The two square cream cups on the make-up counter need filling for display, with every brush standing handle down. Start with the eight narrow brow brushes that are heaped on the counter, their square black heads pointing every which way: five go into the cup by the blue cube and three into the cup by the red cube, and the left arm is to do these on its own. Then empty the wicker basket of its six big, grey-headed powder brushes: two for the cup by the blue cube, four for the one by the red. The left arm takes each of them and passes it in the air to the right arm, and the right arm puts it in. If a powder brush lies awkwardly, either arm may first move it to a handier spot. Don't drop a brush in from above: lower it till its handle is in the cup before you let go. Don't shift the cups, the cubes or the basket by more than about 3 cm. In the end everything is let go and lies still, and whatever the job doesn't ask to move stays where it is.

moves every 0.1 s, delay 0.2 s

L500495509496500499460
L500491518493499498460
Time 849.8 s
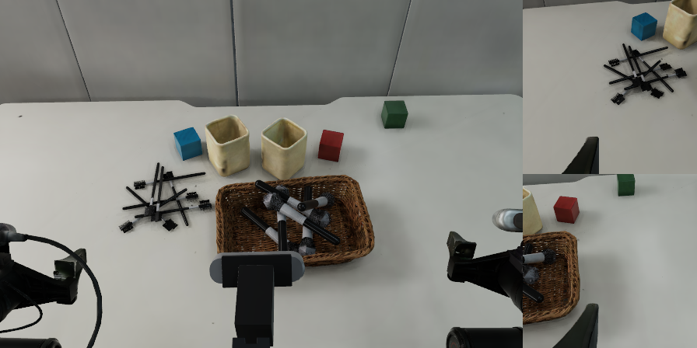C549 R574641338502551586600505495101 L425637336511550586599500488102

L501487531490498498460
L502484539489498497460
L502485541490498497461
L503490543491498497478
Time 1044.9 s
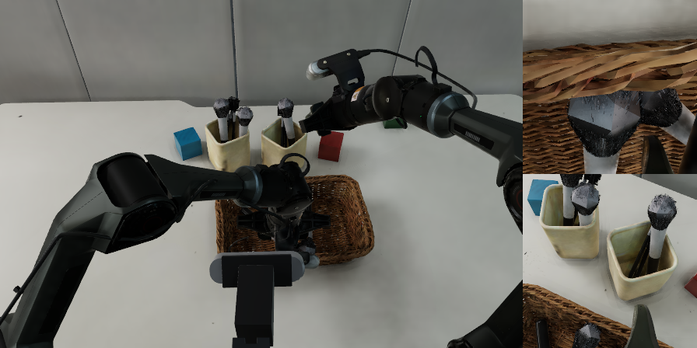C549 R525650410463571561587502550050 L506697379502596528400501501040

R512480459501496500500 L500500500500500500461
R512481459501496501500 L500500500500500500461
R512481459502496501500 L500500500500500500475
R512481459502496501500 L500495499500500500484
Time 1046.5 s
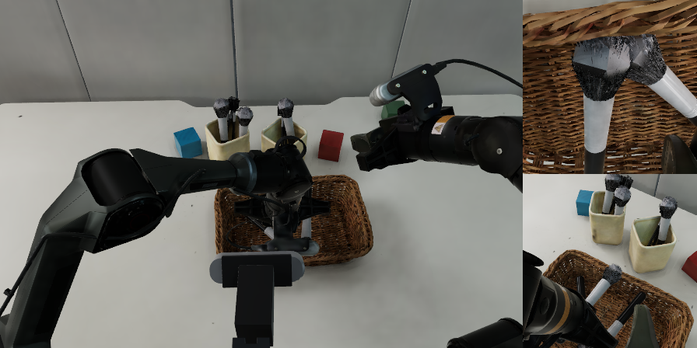C549 R536628376454559566582500557050 L505688380501596529400501500017

R500502498 L503482498
L503482498
L504485498
L504488498
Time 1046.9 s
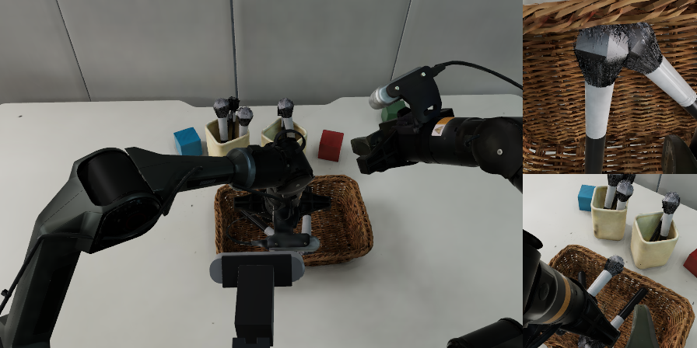C549 R536629376454561565581500558050 L505685380501596529400501500017

L504490498
L504491498
L504491498
L503492498
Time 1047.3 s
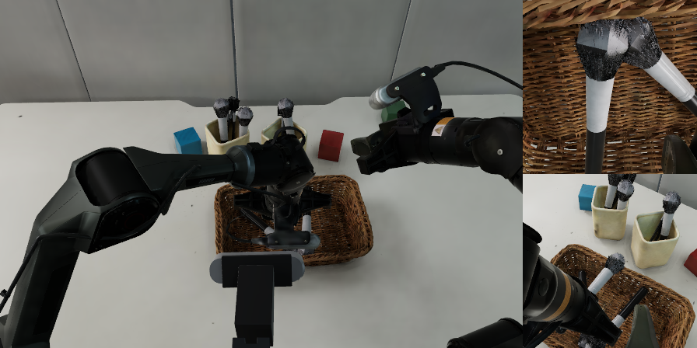C549 R536629375454561565581500558050 L505684380501596529400501500017

L502495498
L502498498
L501499498
L501500499
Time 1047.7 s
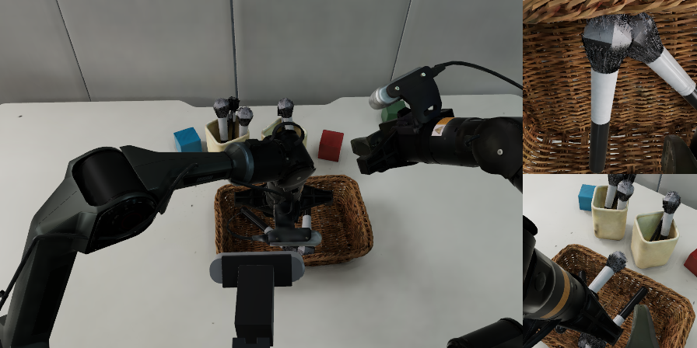C549 R536629375454561565581500558050 L505681380502596529400502500017

hold
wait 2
L500494502503501499490
L500487503506502498490
R496499503497502502500 L500477505511504497490
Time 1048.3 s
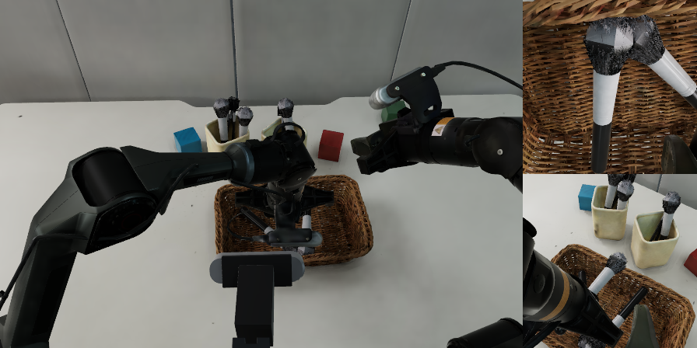C549 R536629375454561565581500558050 L506681380502596529400502501017

R493497507494504504500 L499471508515506496490
R487495513490506507500 L501464510518507494490
R482492518487508509500 L501460512520508493490
R478493522484509511500 L502458512521508493490
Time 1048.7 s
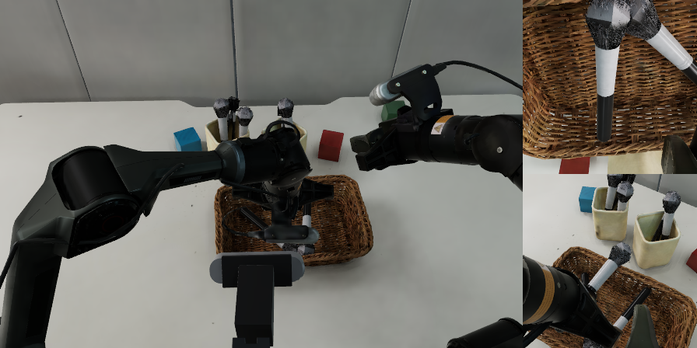C549 R536628376453561564583504556050 L505673381506592538400504506017

R476493523482510511500 L502458512522509493490
R475492523481511512500 L503457511522509493490
R474491523481511512500 L503457511522509493490
R474492523481511512500 L503458510520509494490
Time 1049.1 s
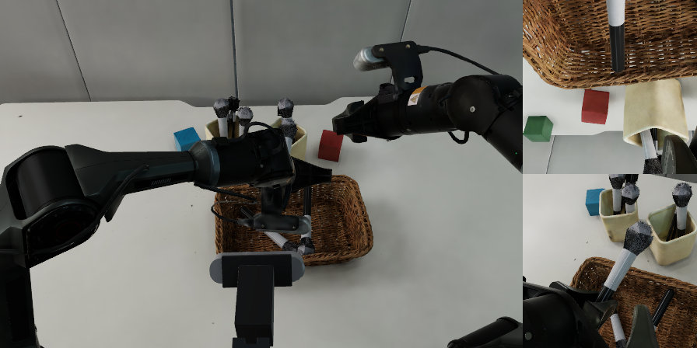C549 R529626383452567557586523545050 L505659384517581557402509516017

R474493522481511512500 L503460510519509494490
R472498523482510512500 L503467508516508495490
R470503523483509511500 L503474506513506496490
R477504516489505507500 L504485503509505497490
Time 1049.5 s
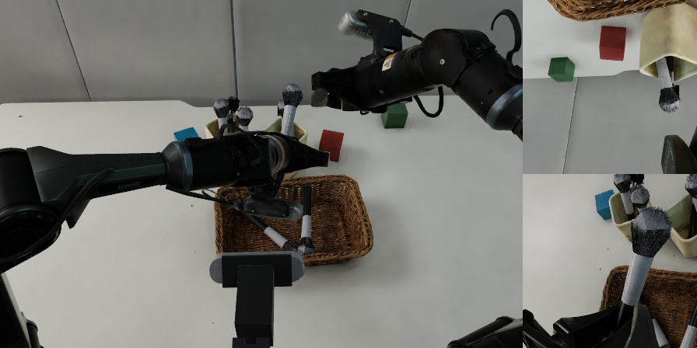C549 R521623390451572549587542526050 L506646388527565571404510527017

R481510511494502504500 L503494501505503498490
R484512509 L503500499502502499490
R484513510 L503502499
R485512511 L503502499
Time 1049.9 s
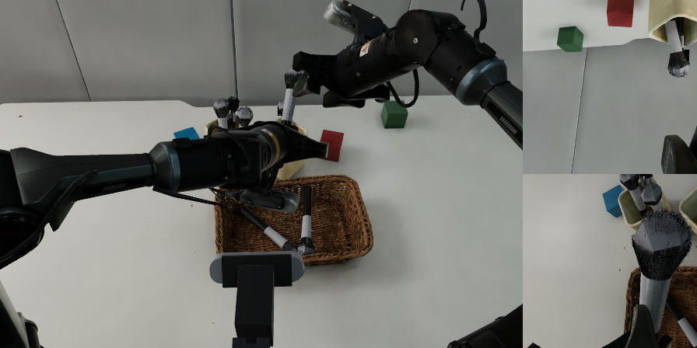C549 R515626395449574544585550515050 L506640390531558575406510531017

R488510508 L502502499
R489509506 L502502499
R490508506
R490508506
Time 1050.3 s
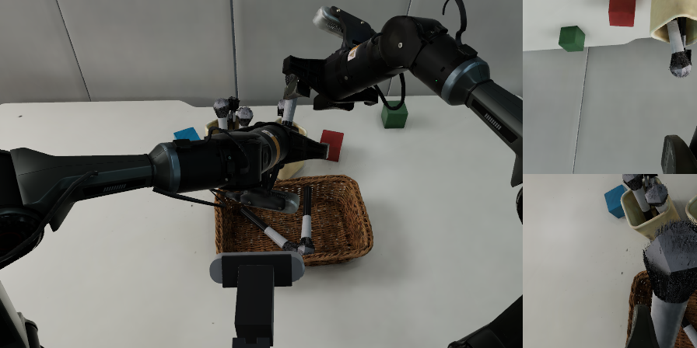C549 R512629398448574543585551515050 L506640390532557575406510532017

R491508506
R491508505
R491507505
R492506503
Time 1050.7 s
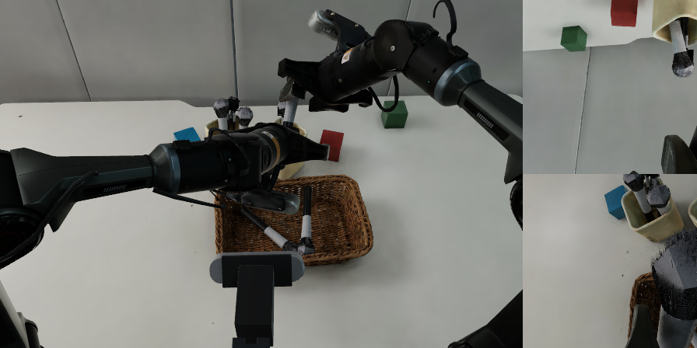C549 R510631399448574543585551515050 L507641389533557575406511533017

R494504502
R495502501
R495502501
R495502501
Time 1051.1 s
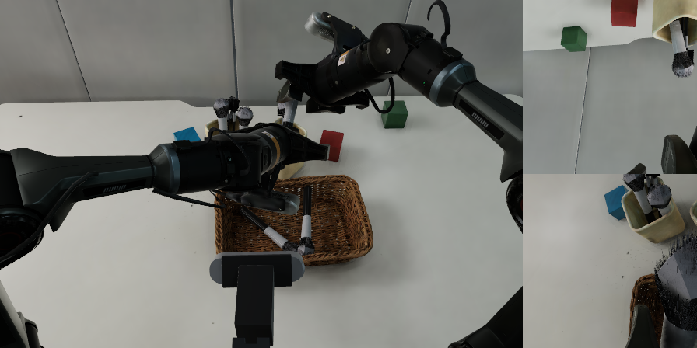C549 R509632400448574543585551515050 L507641389533557575406511533017

R495502501
R496502501500501500460
R498501501500501500460
R499501501500500500464
R501501501500500499482
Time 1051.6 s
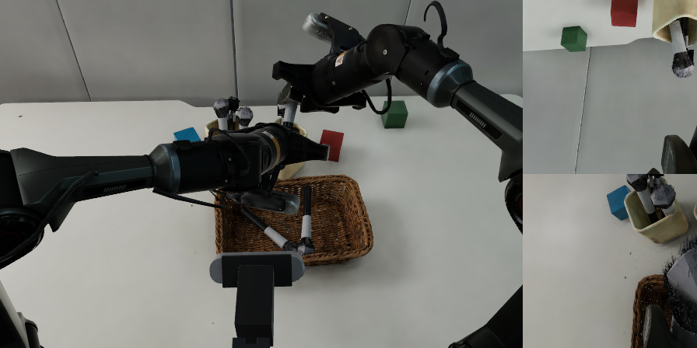C549 R508633400448573543584552515028 L507641389533557575406511533017

R502501501500500499483
R502501501500500500483
hold
hold
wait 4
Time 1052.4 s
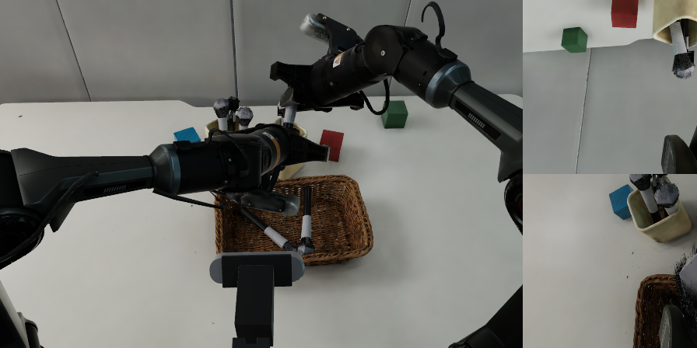C549 R507633399447573543584551516018 L507641389533557575406511533017

hold
hold
L500499501500500500524
L500498500500500500524
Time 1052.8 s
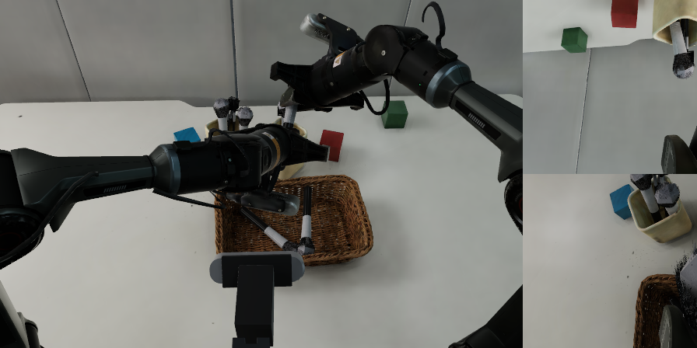C549 R507633399447573543584552516018 L507641389533557575406510533017

L500498500500500500519
R497497499
R497496499 L496494491
R497496499 L492488483
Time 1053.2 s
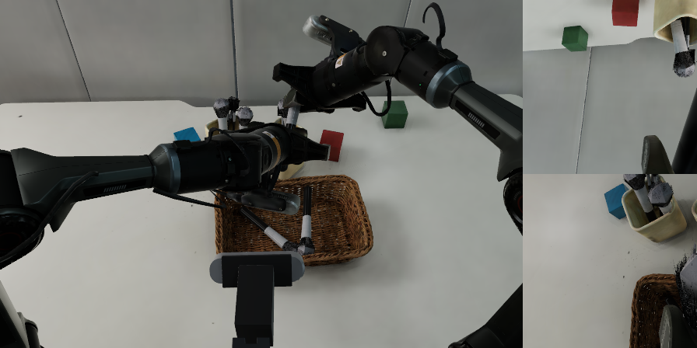C549 R508634400448574543585551514018 L507640389533557575406511533040

R497496499 L487484474498498498500
R498496499 L481486469495495497500
R495497507504499500490 L481498478491490493500
R493498515508498500490 L483508489488486490500
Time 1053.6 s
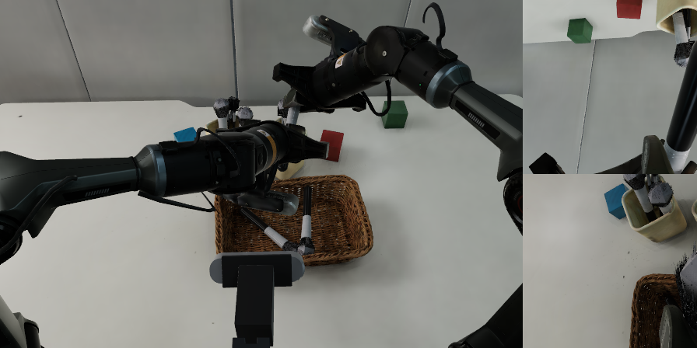C549 R508634400448574543585551514018 L505635384534556576406513533040

R490499527515497499490 L486516498486484487500
R488501536520496498490 L487518501486483487500
R488501541524496496490 L486518504486482486500
R488503542526496495490 L486518504486481487500
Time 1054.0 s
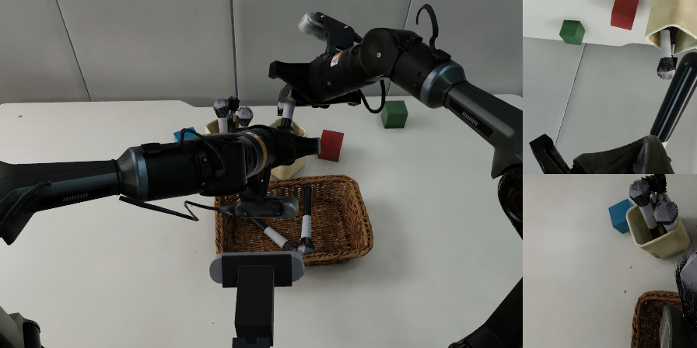C549 R506634405447570549584550520018 L502634380532560574406527519040

R490503540526497494490 L487518504486481487500
R491503538526497493490 L488519504486481487500
R493502535526498492490 L489518504486481486500
R495501534526498491490 L490518504487481486500
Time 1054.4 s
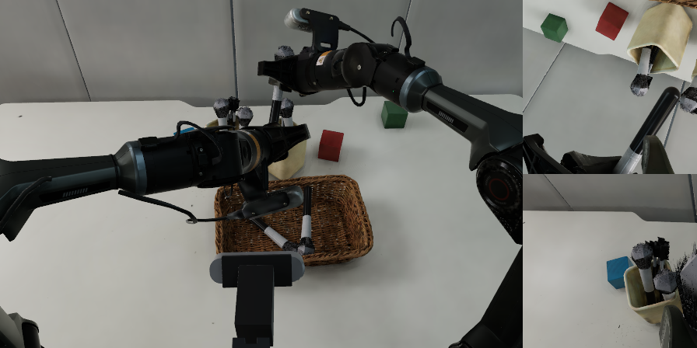C549 R503635420448556564585539535018 L498638381527565571409542496040

R497501531526499491490 L491517503487480486500
R498500529526500490490 L491518503487480487500
R499500525524501491490 L491518503487480487500
R499500522523502491490 L491517503487480487500
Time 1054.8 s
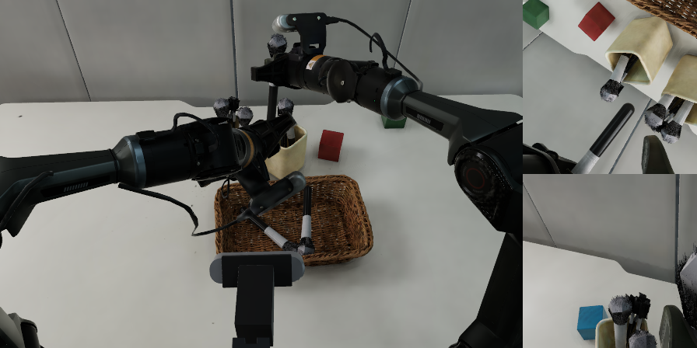C549 R501635432451541577587519545018 L495641382524570568420554473040

R500503517520502491490 L492517503487480487500
R500506512517502492490 L492516502487479487500
R501511507510501495490 L492516502487479487500
R501515503505501497490 L492516501488479487500
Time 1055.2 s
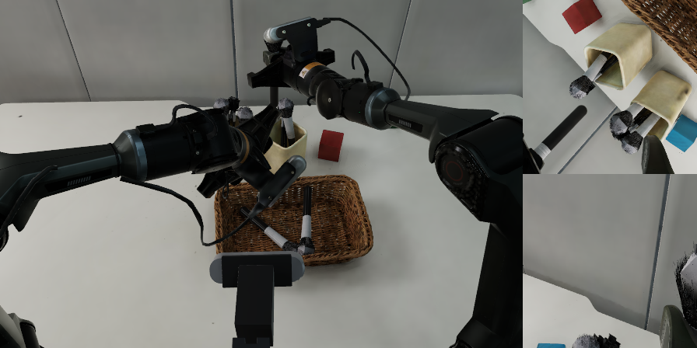C549 R501636440455525586589500546018 L493644382521574563436560451040

R500518500 L493516501488479488500
R500519499 L493515501488479488500
R500524499 L493515501487478488500
R499527499 L493515500488478487500
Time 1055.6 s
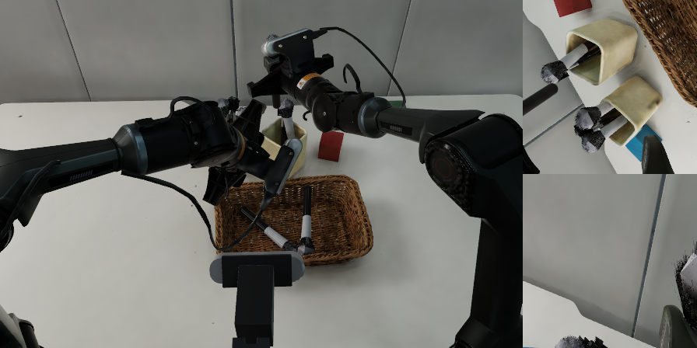C549 R502640441457522588589494545018 L491647383518579559458561433040

R499532499 L494515500488478488500
R500536499 L494515500488478488500
R500537499 L494515500488478488500
R501537499 L495514500488478488500
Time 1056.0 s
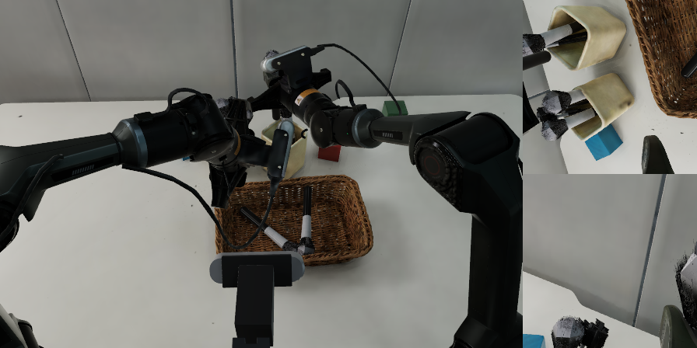C549 R501649441457522588589493545018 L489649383516582554483557419040

R501537499 L495513500488478488500
R502536500 L495513499488478488500
R502536500 L496512499488478489500
R502534500 L496512499488479489500
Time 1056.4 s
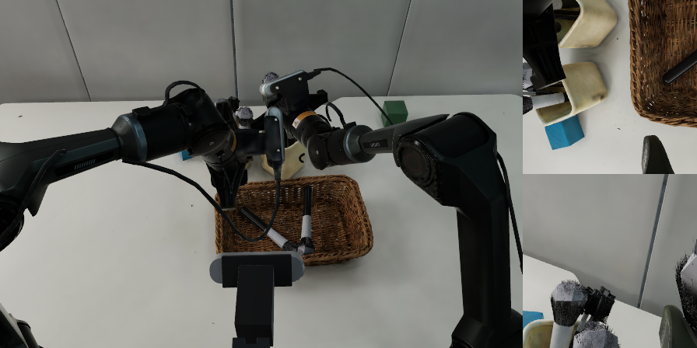C549 R501662441457522588589493545018 L488652384516586549509548413040

R502524499 L497510499491484493500
R502521499 L498509500492485493500
R503518500 L498509500492486494500
R503517500 L498509500492486493500
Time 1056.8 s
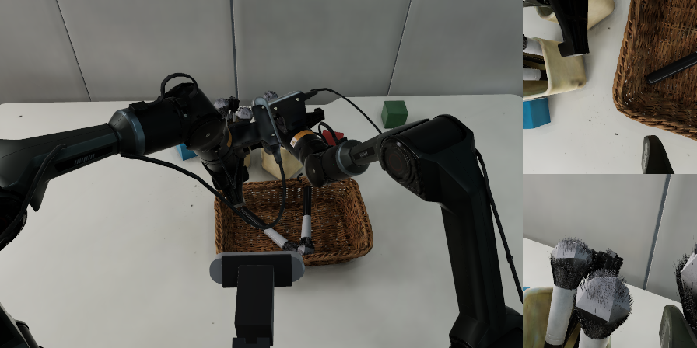C549 R500672441457522587589493545018 L487653384516589544531538413040

R503513500 L498508500494489495500
R503507500 L498509500492486494500
R504503500 L498510499491483492500
R504500500 L498510499489479490500
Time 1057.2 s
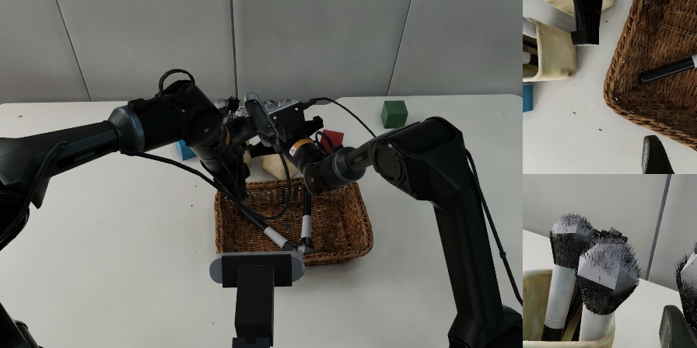C549 R500677441457522587589493546018 L486654384516590541544530415040

R504500500 L498510499488478490500
R504501500 L498510499488477490500
R504501500 L498510500488477490500
R504501500 L498509500488477490500
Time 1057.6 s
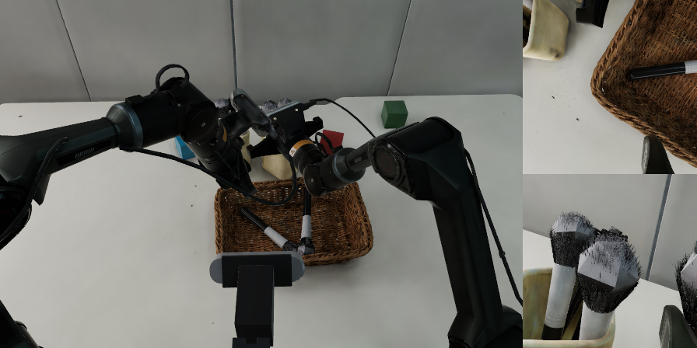C549 R500677441457522588589493546018 L486655384517592536563518424040

R503501500 L499509500488477490500
L499508500487477490500
L500508500487477490500
L500507500487477490500
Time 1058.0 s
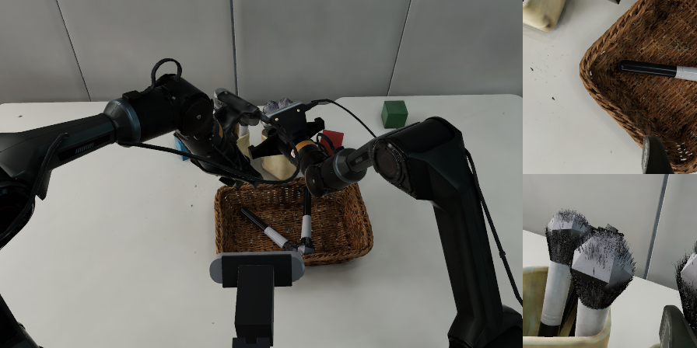C549 R501677441457521588589493545018 L485656384519593530580503440040

L500507500488478490500
L500507500488478491500
L500506500487477491500
L500506501487477491500
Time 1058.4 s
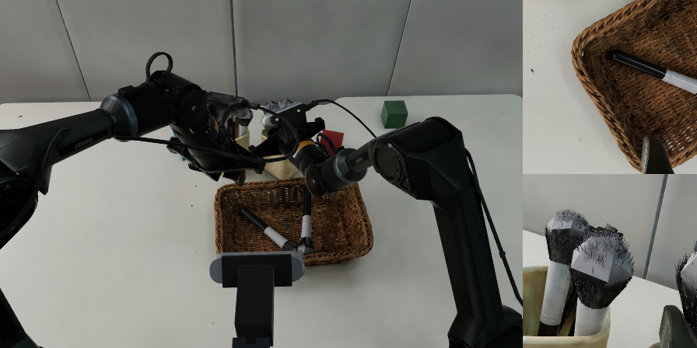C549 R501677441457521588589493545018 L485657385523594525591488461040

L500506501487477491500
L501505501487478491500
L501505502487478491500
L501505502488481492500
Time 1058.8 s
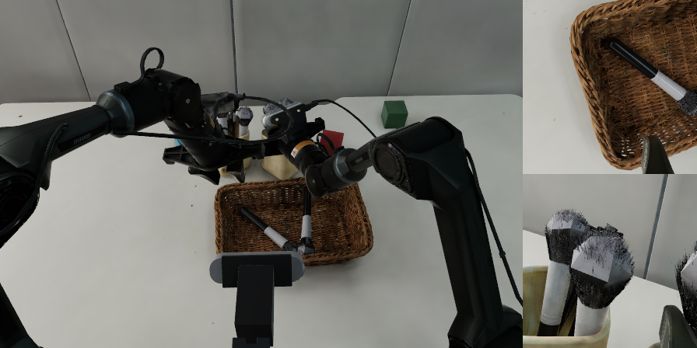C549 R501677441457521588589493545018 L484657385527594519596476486040

L501505501489483493500
L501504500493489496500
L501504500495494498500
L500504500497497499500
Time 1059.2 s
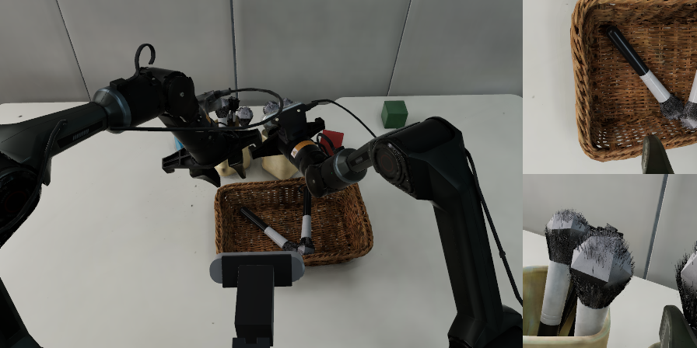C549 R501677441457521588589493545018 L484658386531594515594468508040

L500505500497498499500
L500505500498498499500
L500505500
L500505500
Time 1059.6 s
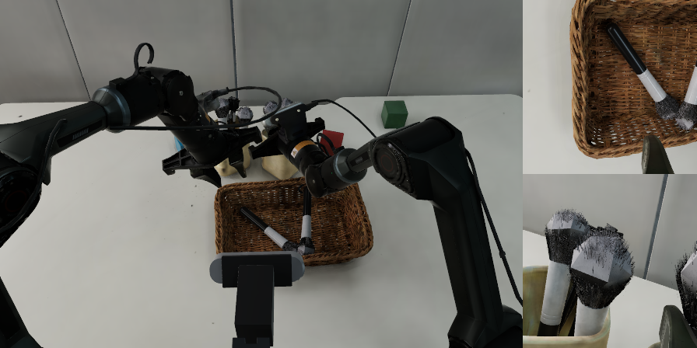C549 R501677441457521588589493545018 L484657386532594515594467511040

L499504500
L499503500
L500502500
hold
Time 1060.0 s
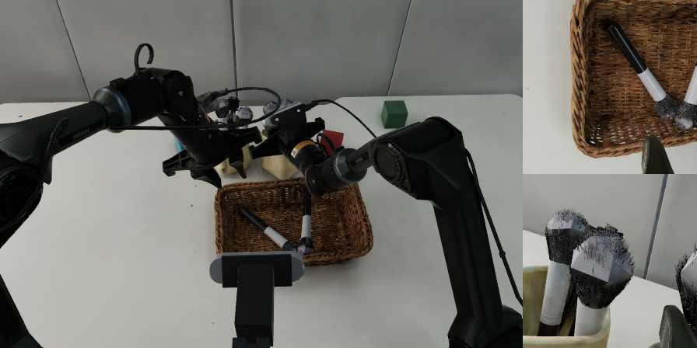C549 R501677441457521588589493545018 L484658386532594514593466512040

hold
hold
hold
R500499500500499501517
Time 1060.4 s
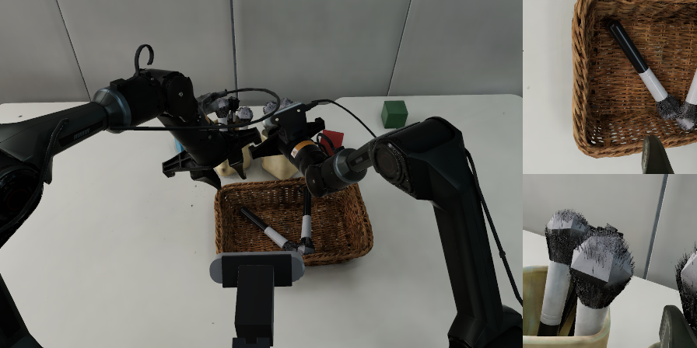C549 R501677441457521588589493545018 L484659386532594514593466513040

R500499500500500501517
R500499500500500500514
R501500499
R504494492
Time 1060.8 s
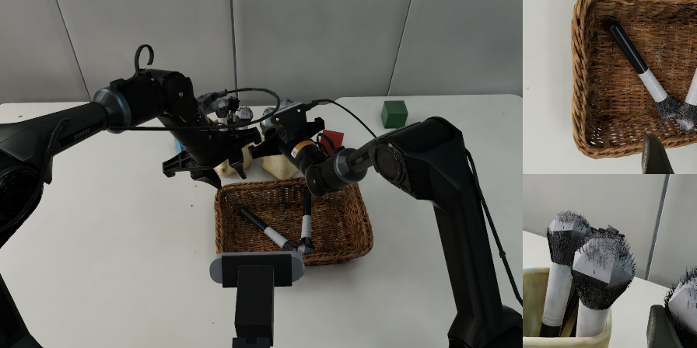C549 R501677441457521588589494546033 L484659386532594514593466513040

R508487485
R512478478499500500500
R514471474498500500500
R512474477
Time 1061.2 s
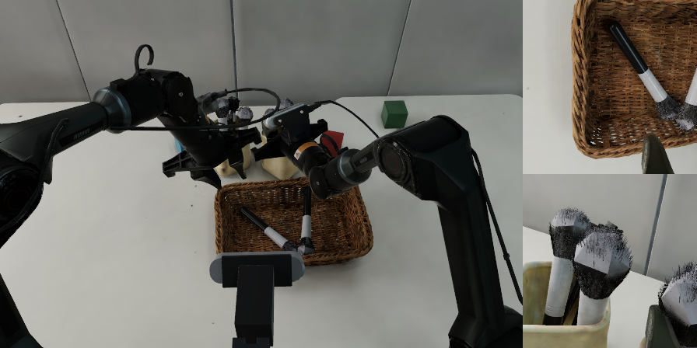C549 R503676437457522587589493546034 L484659386532594514593466513040

R514478475495500497516
R517483471492500495516
R519484467490500494509
R520483466490500495500
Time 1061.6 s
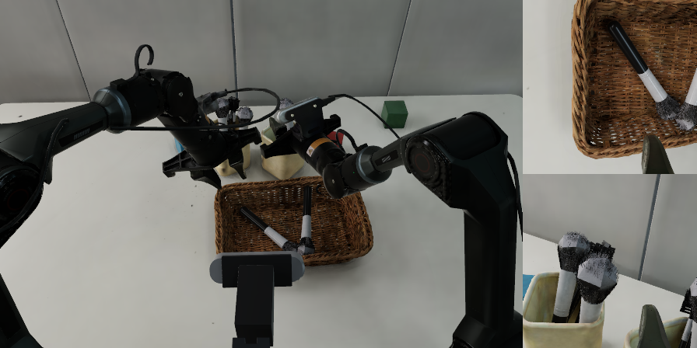C549 R508666430457524587589494546045 L484659386532594514593466513040

R521483466490500495500
R521484466490500495500
R521484466491499495500
R522484466491499496500
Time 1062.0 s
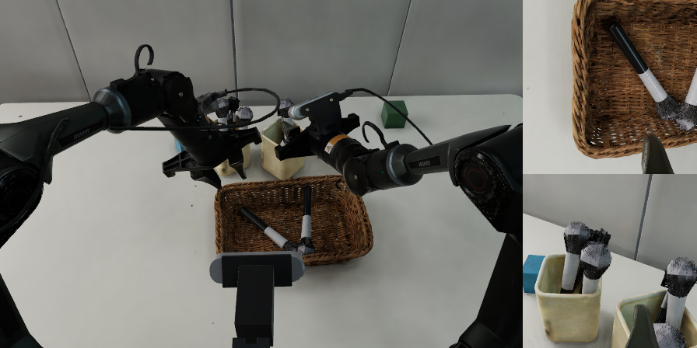C549 R514658418458533584588494547050 L484659386532594514593466513040

R522484466492499496500
R521483466492499496500 L505504502500501502500
R520483465492498497500 L511508505500503503500
R519483465492498497500 L515510507501504503500
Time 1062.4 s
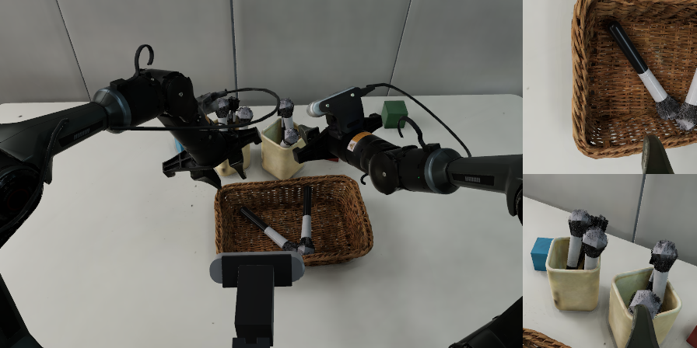C549 R521651408458541581588495548050 L484659386532594514593466513040

R519482465492497498500 L523512509502506505500
R518482465492497497500 L528515511503507506500
R517481465492497498500 L532517512503507507500
R515481465491496498500 L533520512504507507500
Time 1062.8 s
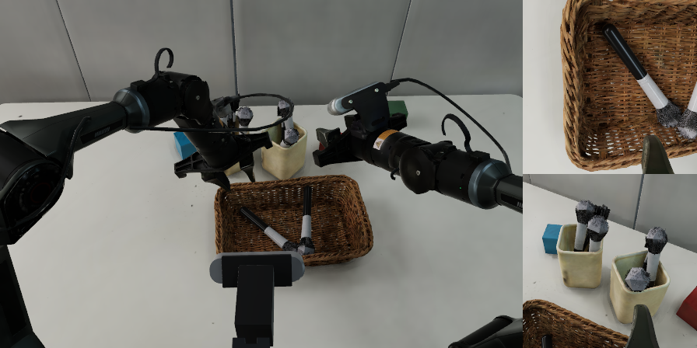C549 R528643397458546578587496550050 L489663388529595512595470510040

R513478466492495498500 L534520512504507508500
R511475467492494498500 L535521512504508508500
R507482477494496498500 L524513508503506507500
R504485480494496498500 L523513508503505507500
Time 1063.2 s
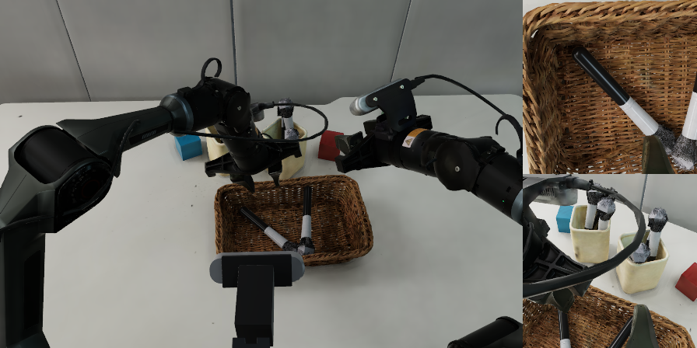C549 R533636385456553572585498553050 L500671393523596514597476503040

R504488482495496498500 L523513508503505507500
R505487483495496498500 L524513509503505506500
R504488485496496498500 L521512506502504506500
R501491489497497499500 L514508504502503505500
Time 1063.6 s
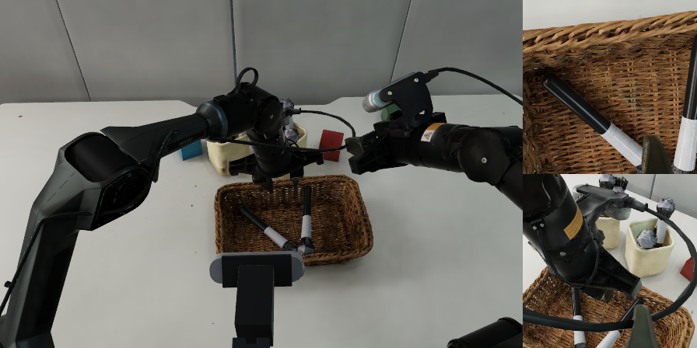C549 R536632379455558568583500556050 L509677397518597516598482497040

R499494493 L511505503502503504500
R499496496 L510503502502503503500
R499496497 L510502502502502503500
R499496498 L509502501502502503500
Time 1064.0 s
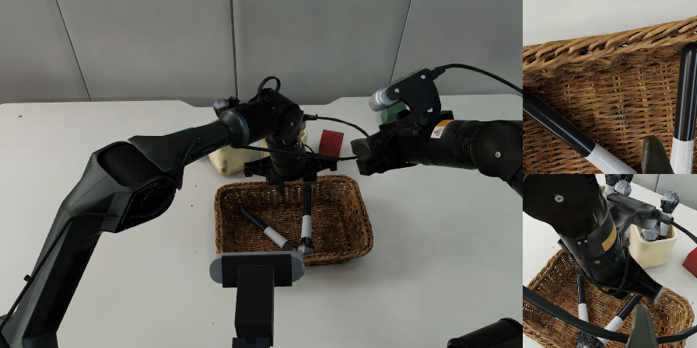C549 R537630376454560565582500558050 L514681398515597517599486494040

R499496498 L508502501502502503500
R499497499 L507502501502502503500
L507501501501502503500
L506500501501502503500
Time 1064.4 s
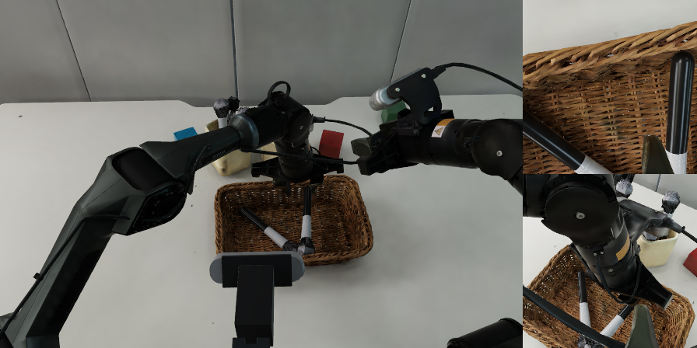C549 R537629376454560565581500558050 L517683400514597518599488492040

L503499499501502502500
L501497498
L501497498
L501497499
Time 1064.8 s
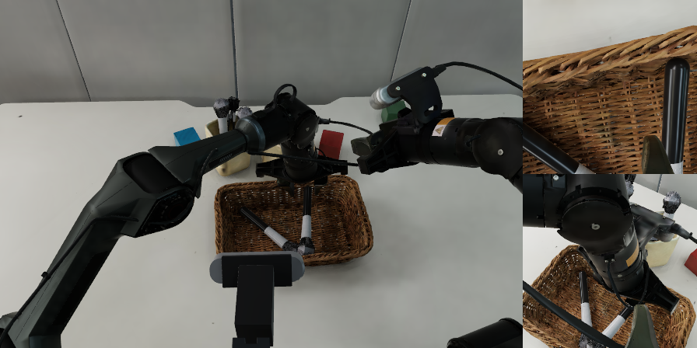C549 R536629375453560565581501558050 L519684400512598518599489491040

L501497498
L500497499
L500497499
L500497500
L500498500
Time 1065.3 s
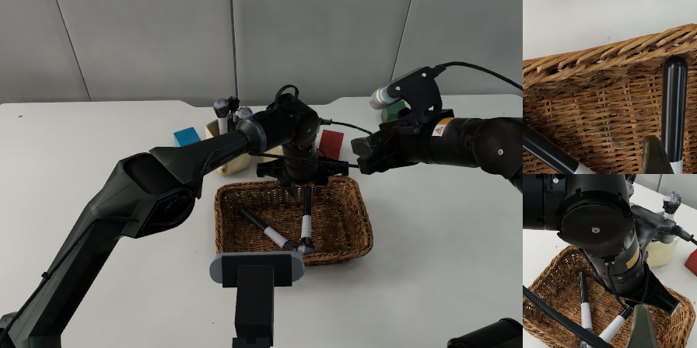C549 R536629375453560565581501558050 L519684400512598519599490490040

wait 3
L501507501
L503514503499500500500
L505524504
L506532506
